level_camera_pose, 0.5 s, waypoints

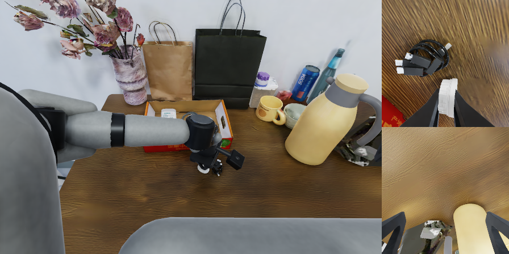R 400 290 187, 0 100 0, -86 0 50, 89. L 50 527 341, 0 100 1, -43 1 -90, 14. Base. Camera 554, 1 71 70, 100 -1 0
R600572297500600500414500550089 L512632335500600501457501410014 B500500500

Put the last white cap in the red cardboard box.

L514620333501600500455500411000
